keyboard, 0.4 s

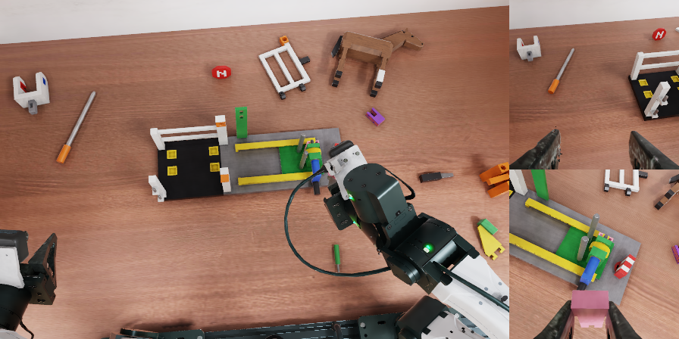R 157 707 233, -23 70 68, 87 -17 47, 19. L -328 654 112, 6 45 89, 100 0 -6, 40. Camera 910, 1 94 33, 100 -1 0

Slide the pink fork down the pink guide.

R> a11 r4 w46 i6 e8 j6 x13 L> x1
